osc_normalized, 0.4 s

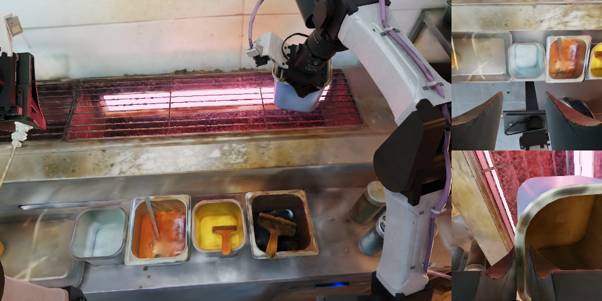R 438 -176 339, 25 25 -93, 96 -22 19, 9. L 278 329 456, 47 -3 -88, 0 -100 3, 46. Camera -63 19 850, 56 -3 -83, -5 -100 0

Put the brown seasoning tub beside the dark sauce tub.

[-0.296, -0.075, 0.105, -0.016, 0.015, 0.037, 1.00, 0.000, 0.000, 0.000, 0.000, 0.000, 0.000, -0.06]
